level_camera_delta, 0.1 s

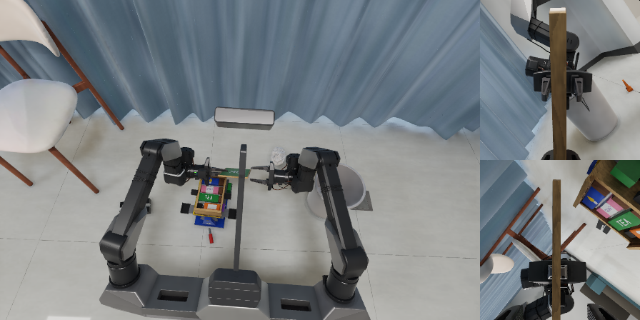R 74 958 469, -99 8 13, -5 62 -78, 46. L -48 968 483, 99 11 3, -4 61 -79, 6. Camera 1284, 2 87 49, 100 -2 0

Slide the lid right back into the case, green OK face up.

R488501501499500500499 L500497501502501499494
